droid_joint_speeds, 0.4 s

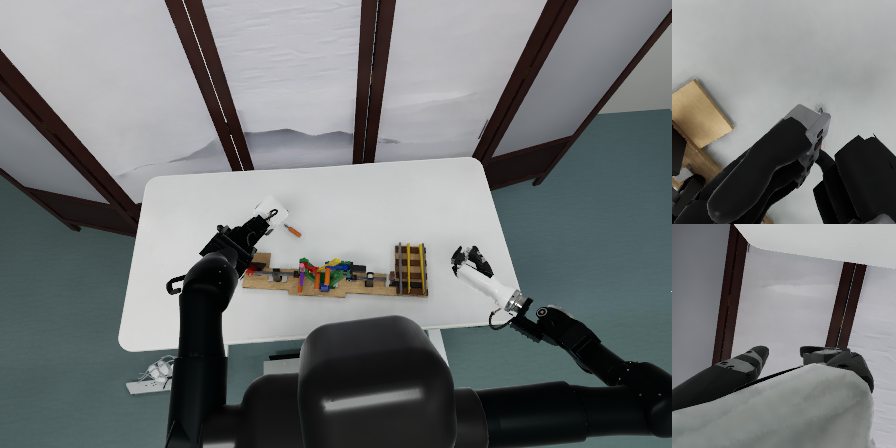R joints 12 -81 34 101 144 -18 -41, 391 -347 219, 94 -18 -29, 13 97 -18, 26, tips -18 140 186, -14 180 189, -25 143 149, -46 148 144, -68 151 138. L joints -96 1 73 -50 47 18 -7, 565 163 73, -2 -3 -100, 79 -61 0, 23, tips 44 120 189, 45 183 194, 49 130 149, 69 135 140, 89 138 130. Camera -7 12 1143, 47 -3 -88, -7 -100 0

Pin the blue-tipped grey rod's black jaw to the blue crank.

[0.00, 0.00, 0.00, 0.00, 0.00, 0.00, 0.00, 0.71, 0.000, 0.000, 0.000, 0.000, 0.000, 0.000, 0.000, 0.000, 0.000, 0.000, 0.000, 0.000, 0.000, 0.000, 0.000, 0.11, -0.02, 0.06, 0.18, 0.10, 0.06, -0.09, 0.70, 0.000, 0.000, 0.000, 0.000, 0.000, 0.000, 0.000, 0.000, 0.000, 0.000, 0.000, 0.000, 0.000, 0.000, 0.000]
